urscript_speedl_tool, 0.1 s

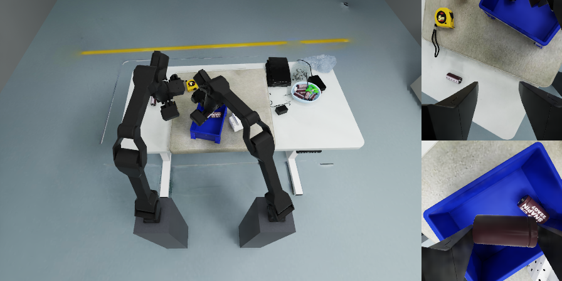R -19 805 611, -14 96 23, 68 -7 73, 58. L -175 691 588, 7 93 37, 33 33 -88, 43. Camera 920, -1 86 50, 100 1 0

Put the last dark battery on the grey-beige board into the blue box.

speedl(in_tool([-0.027, 0.025, -0.001, 0.08, -0.13, -0.54]), a=5) # right
rq_move(116) # right
speedl(in_tool([0.000, 0.000, 0.000, 0.00, 0.00, 0.00]), a=5) # left
rq_move(124) # left
